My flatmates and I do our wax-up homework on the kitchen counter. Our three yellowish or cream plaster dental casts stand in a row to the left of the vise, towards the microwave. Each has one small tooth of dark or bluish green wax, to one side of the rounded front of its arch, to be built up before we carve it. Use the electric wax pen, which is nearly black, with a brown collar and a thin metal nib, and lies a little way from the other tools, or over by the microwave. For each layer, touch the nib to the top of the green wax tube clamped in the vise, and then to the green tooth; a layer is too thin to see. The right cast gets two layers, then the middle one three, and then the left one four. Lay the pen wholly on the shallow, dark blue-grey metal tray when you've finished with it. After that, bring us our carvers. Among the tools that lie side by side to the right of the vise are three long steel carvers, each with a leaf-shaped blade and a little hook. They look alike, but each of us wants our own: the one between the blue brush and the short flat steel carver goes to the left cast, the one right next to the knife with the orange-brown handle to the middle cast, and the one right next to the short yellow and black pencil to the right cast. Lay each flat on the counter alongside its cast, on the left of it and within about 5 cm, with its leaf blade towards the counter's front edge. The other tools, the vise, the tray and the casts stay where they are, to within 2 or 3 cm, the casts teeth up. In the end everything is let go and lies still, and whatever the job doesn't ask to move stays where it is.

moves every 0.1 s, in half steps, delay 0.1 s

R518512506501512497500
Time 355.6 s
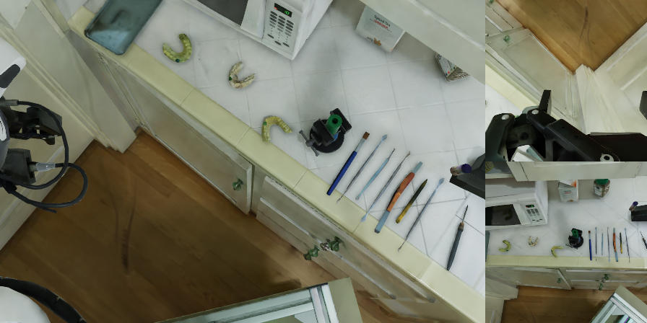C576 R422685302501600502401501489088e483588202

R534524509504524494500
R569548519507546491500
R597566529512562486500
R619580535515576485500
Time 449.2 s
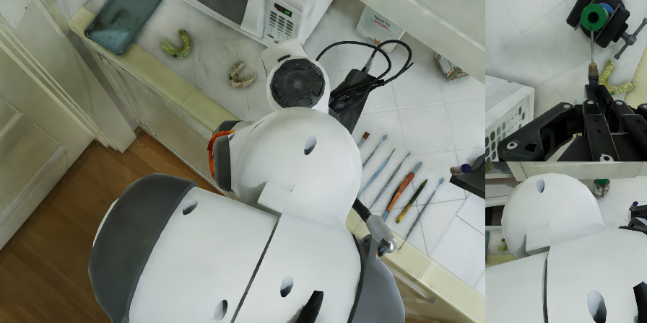C576 R529741337512596527459530414009e502595251

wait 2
R503498503
R503498503
R503498503
R503498503
R503498503
R503498503
R503498503
R498484505
R492470508
R468468522
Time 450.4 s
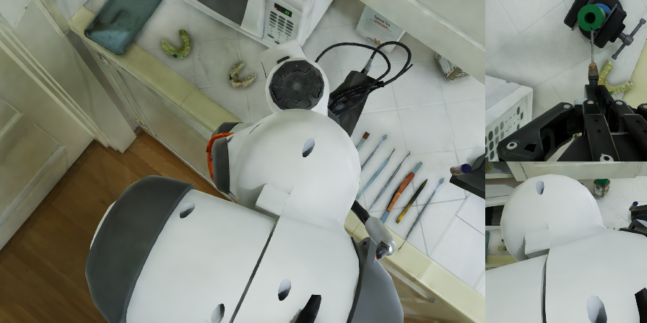C576 R528739337513595527459530414009e500594250

R450472530
R416490548
R388506564
R368518577
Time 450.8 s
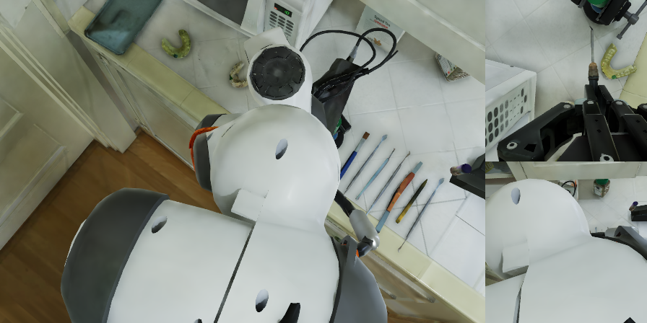C576 R518737342513595527460530413009e497594250

R363528586
R364538590499504503491
R368544594
R371546596
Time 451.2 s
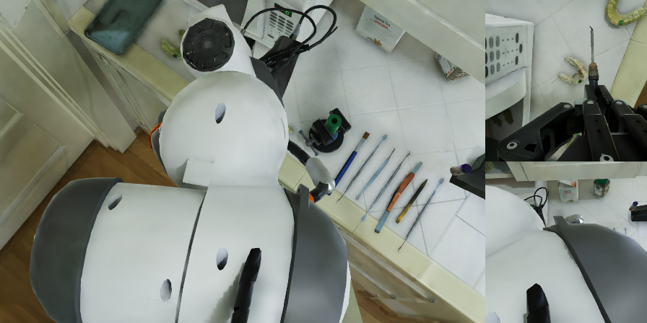C576 R495738353512595528460530413009e491597257

R372548597
R370552598
R368554599
R369562596
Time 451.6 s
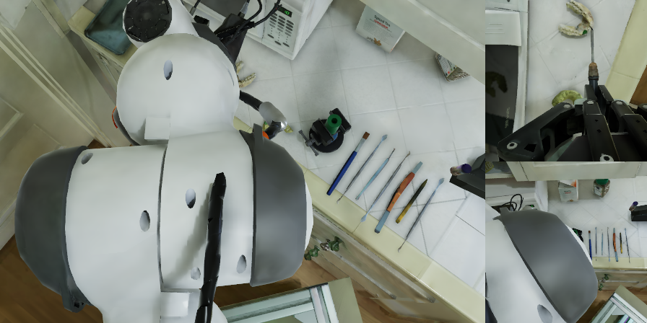C576 R472743366511596527460530413009e484604268

R369570596498504501491
R385576587
R400580581
R426580566
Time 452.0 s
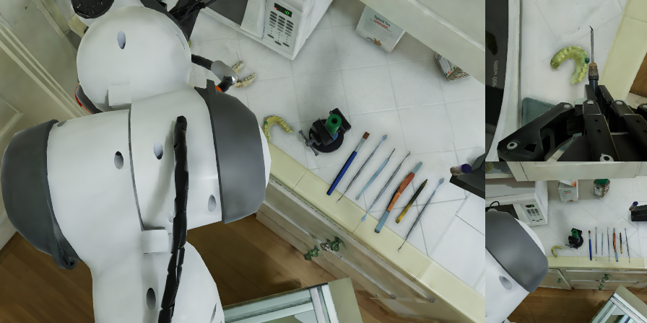C576 R454750377511596527460529413009e478612278

R444578554501504502491
R466572538
R481566527
R490554522
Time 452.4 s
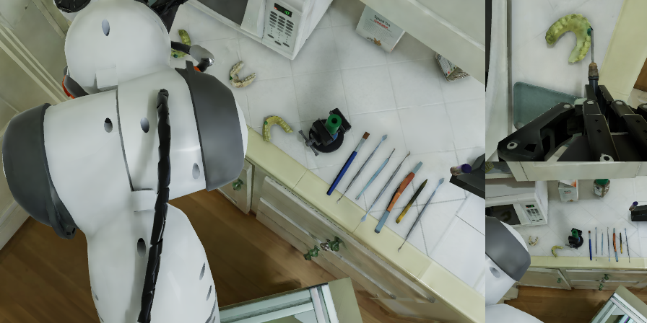C576 R448757381511596527460529413009e475619283

R492544516
R493532514
R494526511
R493522509
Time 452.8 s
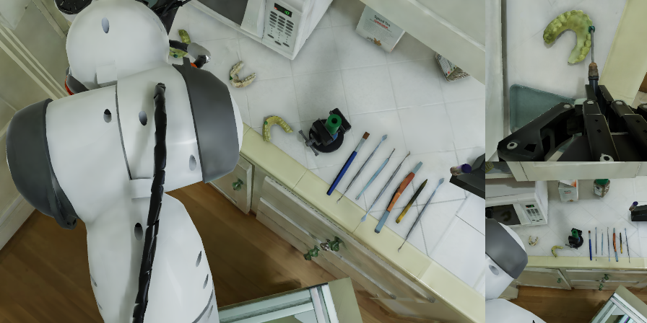C576 R448760382511596527460529413009e474622285

R494520507
R494520507
R493522505
R493520505
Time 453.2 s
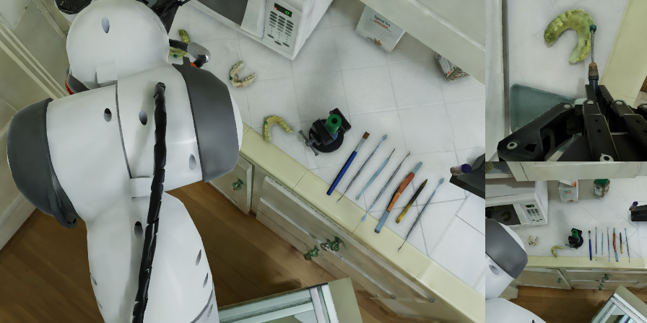C576 R448761382512596527459529414009e474623286

R495514504
R496508506
R500500504
R501496502
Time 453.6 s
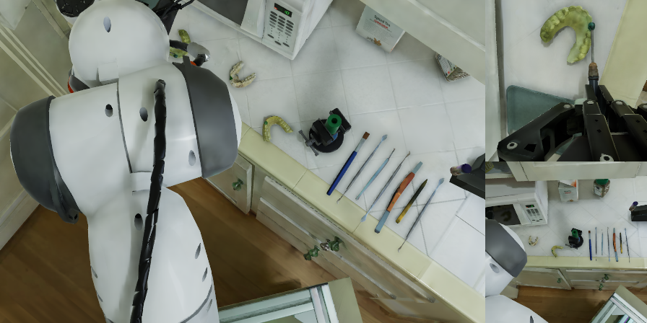C576 R447763383511596527458529414009e474624287

R500496500
R501496497
R500498496
R500498496
R500498496
R500498496
R500498496
R500498496
R501502497
R499506498
R499510498
R499514498
R499516498
R500518500
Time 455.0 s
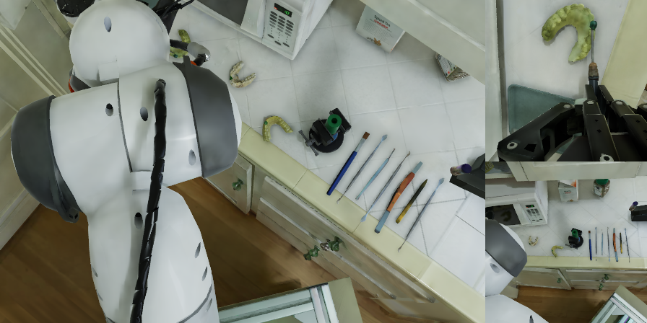C576 R447763383511596527458529414009e474625287

R498516501
R499512503
R499508503
R500508504
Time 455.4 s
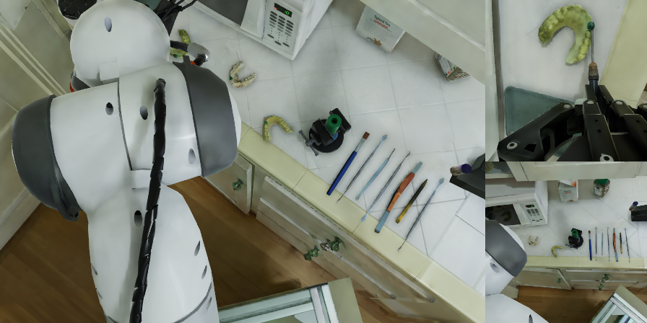C576 R447764383511596527458529414009e474625287

R500506504
R500506504
R497506503
R497506503
R498504505
R498502505
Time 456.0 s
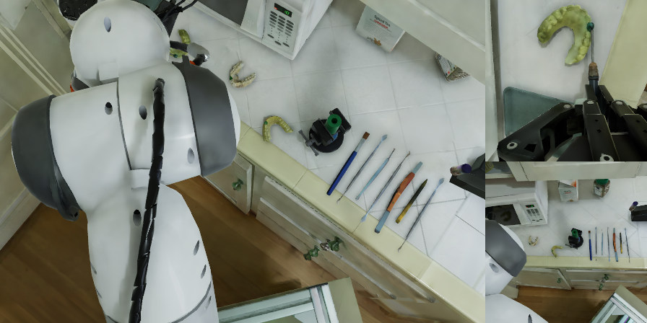C576 R447765383511596527459529414009e473626287

R500502504
hold
hold
hold
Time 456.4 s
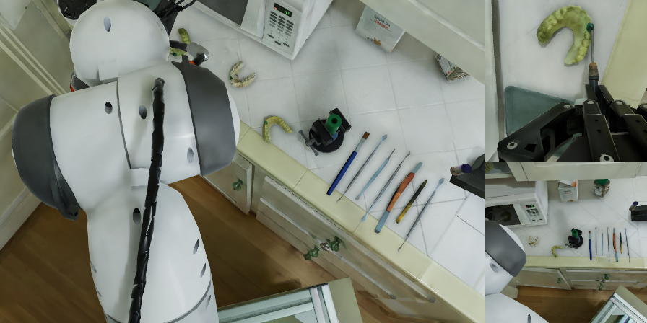C576 R447765383511596527458529414009e473626288

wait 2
R499486498499494498491
R497470497500488496491
R496466500502470490491
R496460500503454486491
R496468502505436481491
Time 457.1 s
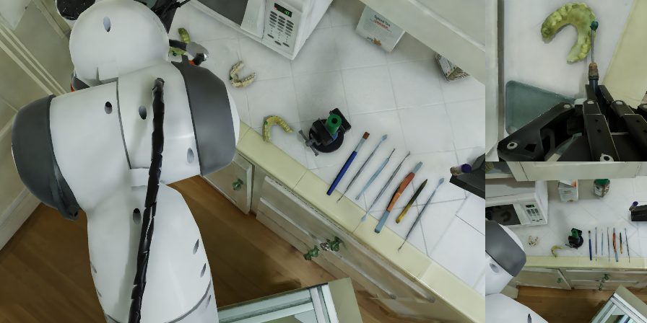C576 R446764384511595530468532411009e473626288

R496476502506426478491
R498488501506420474491
R503496501507418471491
R500502506508418466491
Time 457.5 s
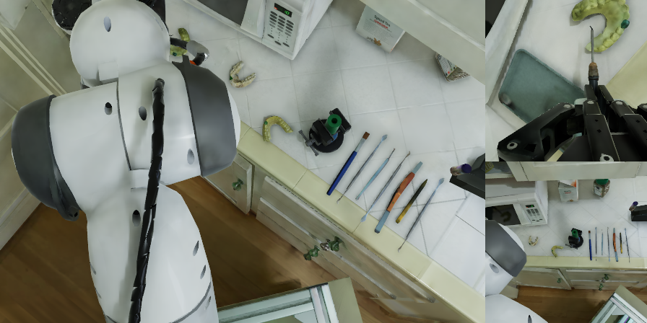C576 R445762386510592538507537408009e473626287

R496508510507418465491
R486508519508420462491
R480506530510420461491
R471502545509422459491
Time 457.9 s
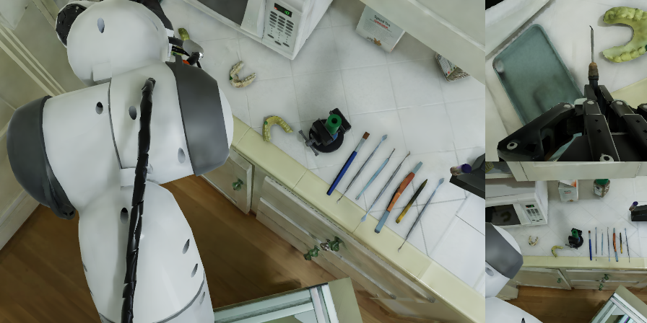C576 R445764387510589545550535421009e471628288

R464500554508424458491
R462508559507434460491
R467516561509444464491
R477528558507460471491
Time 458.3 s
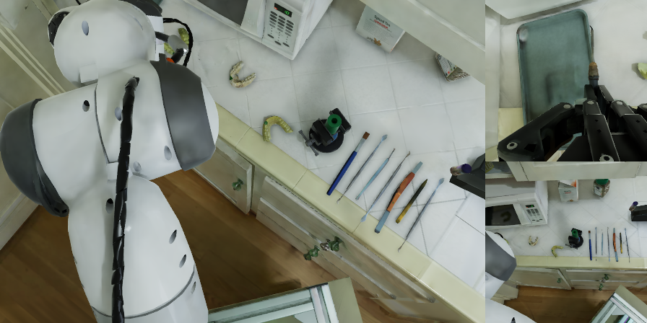C576 R438766394509585553581525447009e467634291

R486536554505472476491
R493536544503482481491
R497532538503488486491
R500524530502494490491
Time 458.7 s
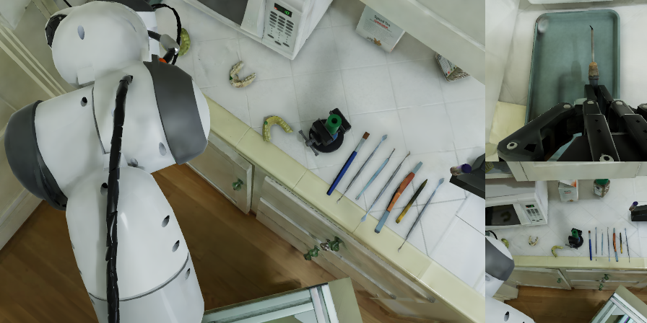C576 R436771399509583554587520455009e465640293

R501516528501496493491
R503508523501498493491
R504504520502498495491
R506500515
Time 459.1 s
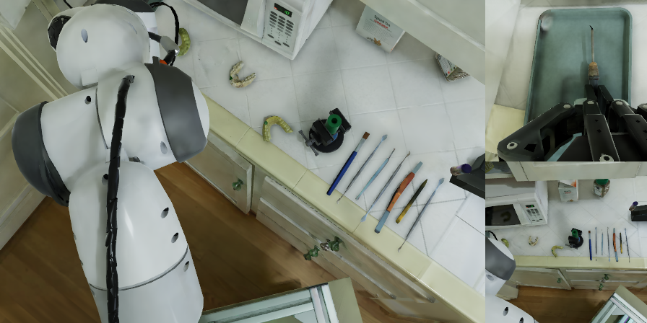C576 R435775401509583555588519456009e465644294

R506496510
R506494508
R508494508
R507494506
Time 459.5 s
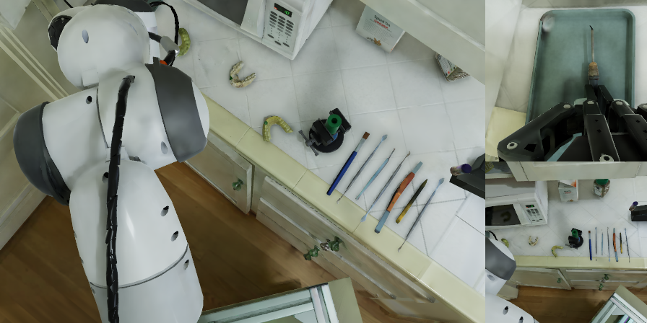C576 R435775402509583555588520457009e465645294

R507496506
R506496504
R503498501
hold
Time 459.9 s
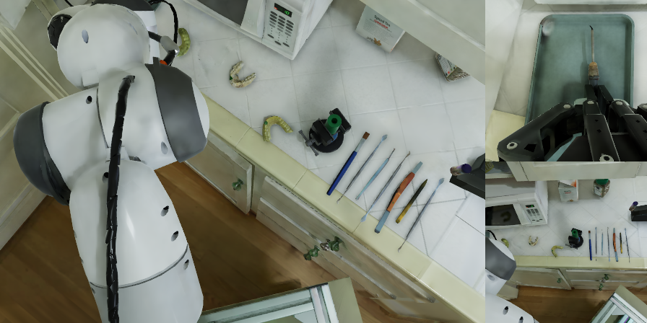C576 R436774403510582556589518457009e465645294

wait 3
R499502498
R501504497
R502504499498502501514
R502504499498502501510
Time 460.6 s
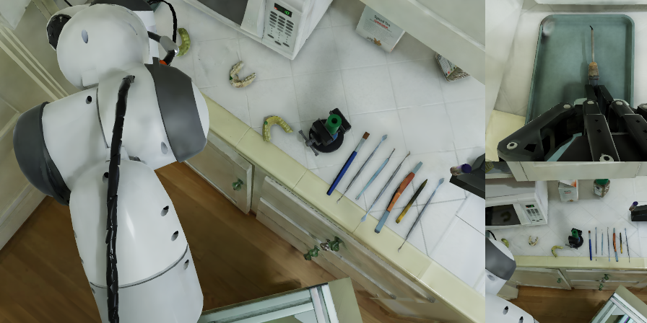C576 R436774403511582556589518457009e465645294

R502504499498502501510
R502504499
hold
hold
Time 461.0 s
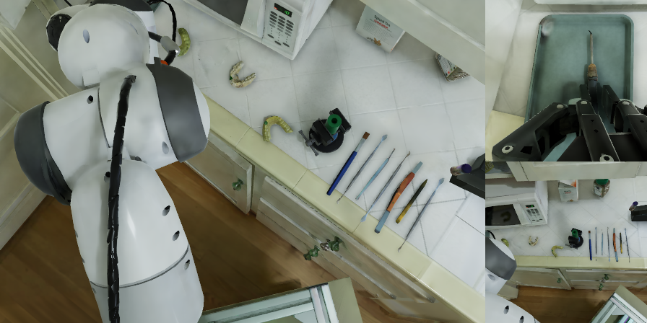C576 R436774403511582556588517457019e465645295

hold
hold
hold
hold
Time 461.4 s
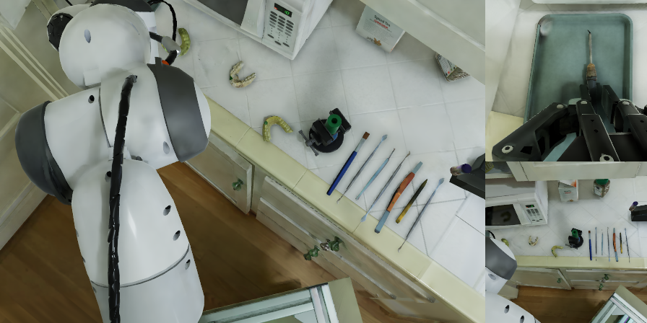C576 R436775402511583555588518456019e465645295

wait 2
R504480490
R510462478499502503500
R537442448492508512500
R561426418488514523500
R587424387481520532500
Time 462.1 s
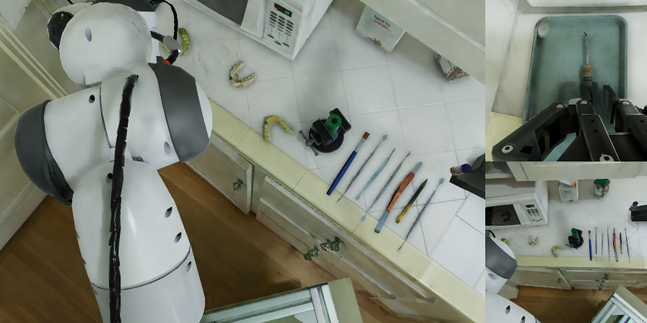C576 R439772400510584553586519453019e469640293

R604428365477524538500
R611440351471528540500
R609450346470528541500
R605454343471524538500
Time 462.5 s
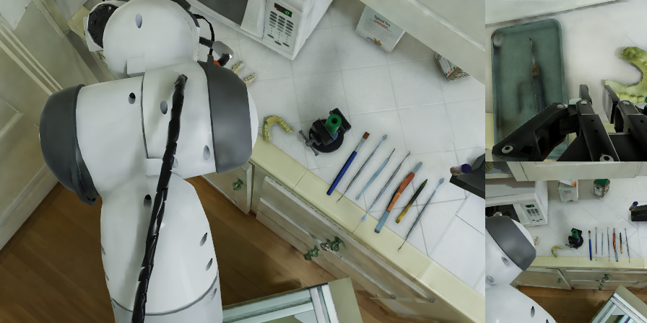C576 R456765386501591542574528438019e484628289

R605456343474522537500
R605456341478518531500
R605454343483514527500
R603454342489510520500
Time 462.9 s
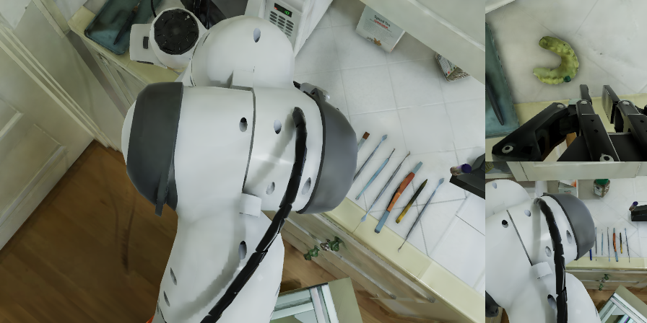C576 R473762366490595530561530427019e506619279

R602454344492506516500
R600456345497502512500
R598456346501498508500
R601458347503494503500
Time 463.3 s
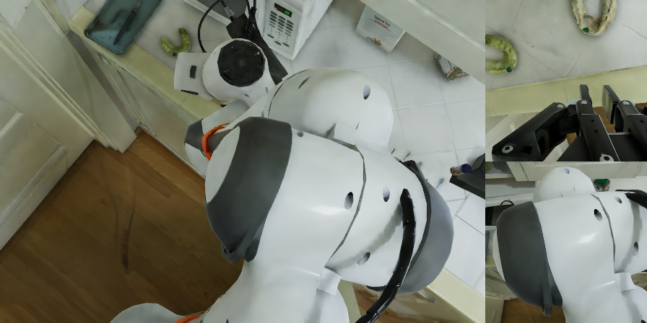C576 R490758346483595526558531425019e523612263

R599458350506490500500
R600462352504488494500
R603466353502486490500
R605476354498484486500
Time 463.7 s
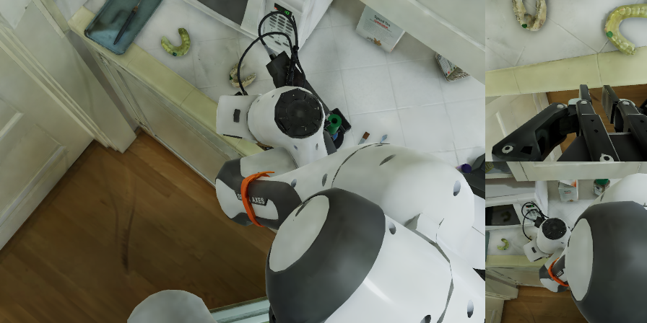C576 R506753326481595526561533428019e532607242

R608484355492482482500
R612490358486480478500
R611496362483480475500
R613500366479478472500
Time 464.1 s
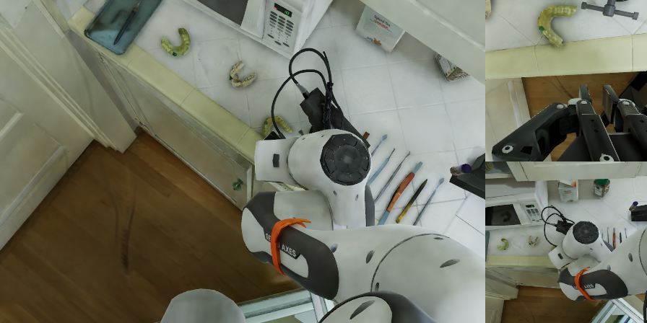C576 R524752306485597520569525432019e533603223

R614504369476476469500
R617508375473476466500
R620512378472476464500
R625518395476478463500
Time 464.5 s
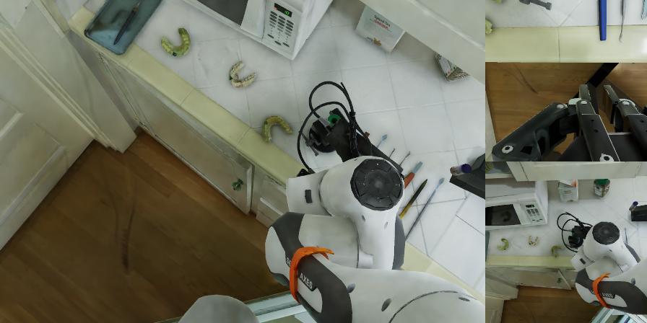C576 R540754288495600508579509439019e529600216

R633522409480480463500
R621524447491486467500
R603526483501494471500
R579532532517502478500
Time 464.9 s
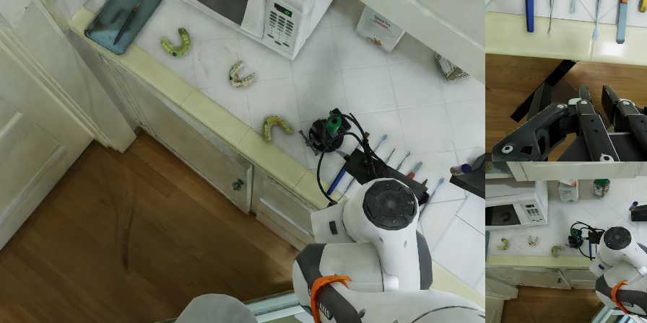C576 R558757276510599500584492447019e530601216

R556542572531506485500
R543550597538510493500
R536558606542512497500
R533558595538512502500
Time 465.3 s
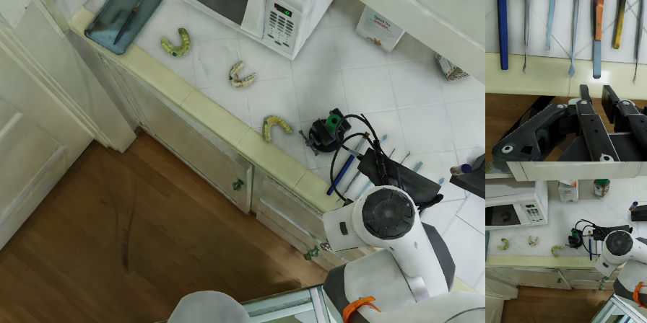C576 R567762285520597512582490444019e539608216

R529554583532510504500
R525548563524508505500
R521540550517506504500
R515530535512504502500
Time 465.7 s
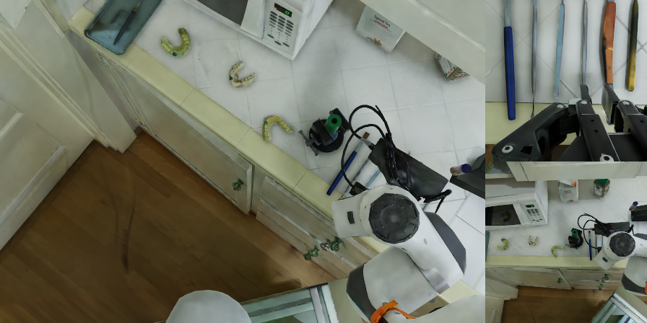C576 R572768295520595524580498440019e549619213

R510522524507502501500
R504516514
R500510506
R497508503
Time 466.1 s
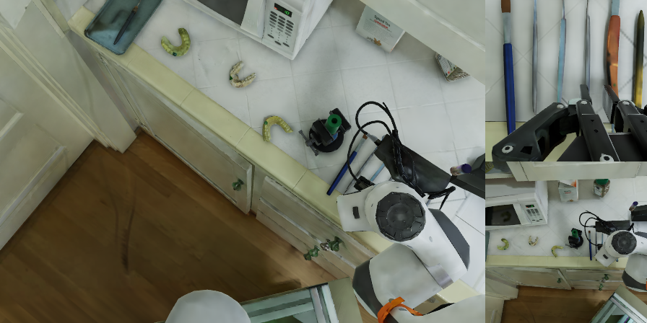C576 R574770298519595526580500440019e552623213

R496506502
R494506500
R494506500
R494504500
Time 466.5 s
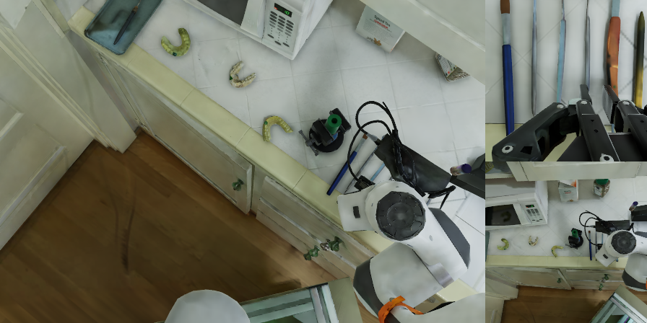C576 R574771298520595525580499440019e553624214

R496500502
R498496501
R500494500
R501494497
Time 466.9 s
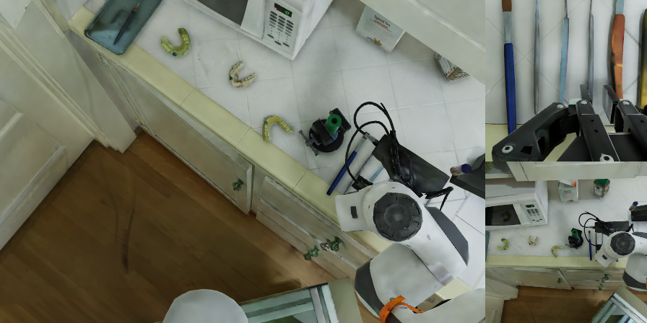C576 R573772298519595526580501440019e553624215

R501494497
R501494497
R501496497
R501496497
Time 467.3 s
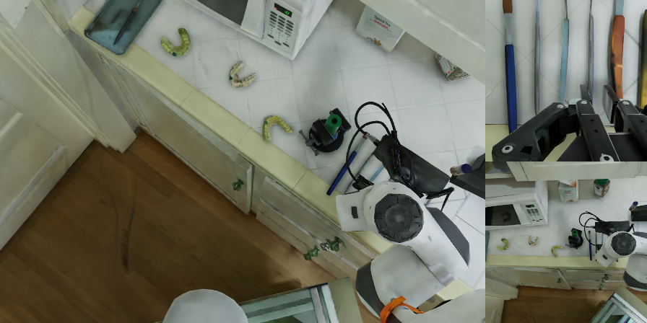C576 R573771298519594527580501440019e553624215

R498498496
R497498497
R495500498
R495500498
R495500498
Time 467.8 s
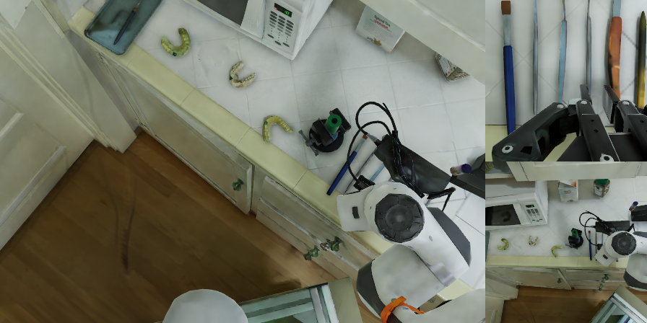C576 R573771298520594527580501440019e553623215

hold
hold
hold
hold
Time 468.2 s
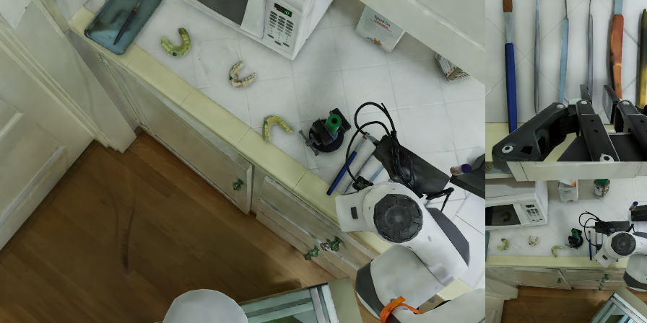C576 R573771298519594526580500440019e552623215

hold
R503510503
R504520505500498500500
R505528507
R506532508
R506534510
R507536512
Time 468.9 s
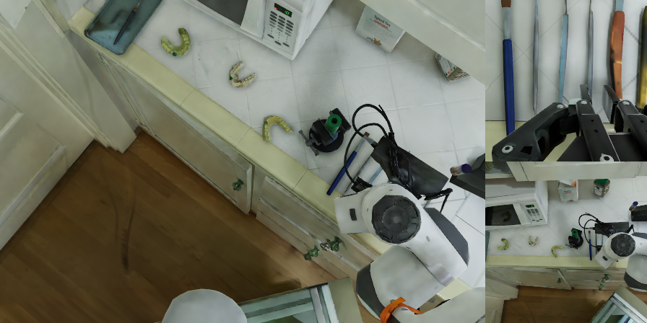C576 R573773297520595526580500441019e553624216

R507534512
R507534512
R506532510
R506530510
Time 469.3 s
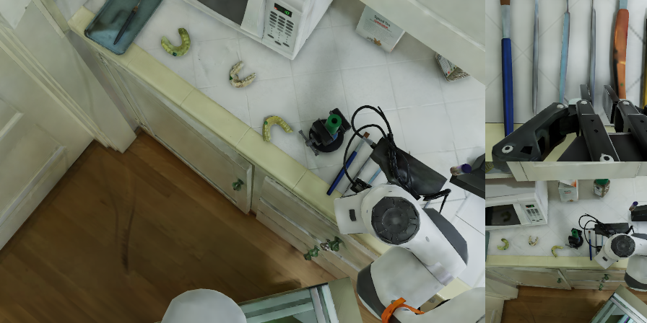C576 R573774298519594527581500441019e554626216

R508528510
R508524508
R508522508
R508520508
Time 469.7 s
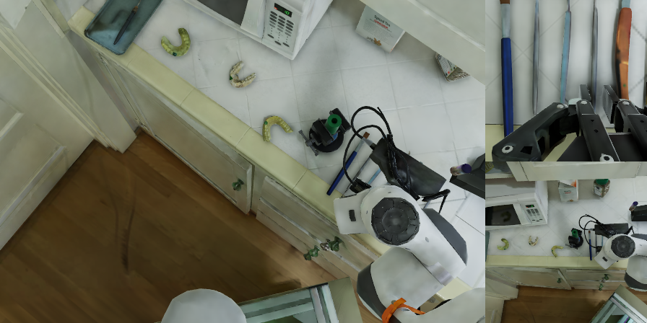C576 R573775298519594527581501441019e555627216

R508520508
R506518508
R503514507
R502508506
